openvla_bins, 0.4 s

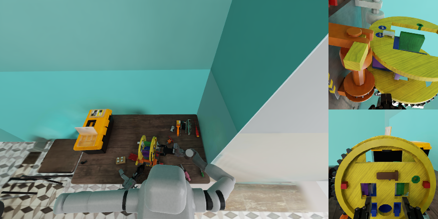R -50 343 1061, -99 -12 7, 14 -76 63, 52. L -161 449 1019, 51 -59 62, -11 -76 -64, 0. Camera 1192, -1 -64 -77

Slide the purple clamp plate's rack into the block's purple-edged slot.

128 128 128 128 128 128 192 132 122 144 128 111 125 0
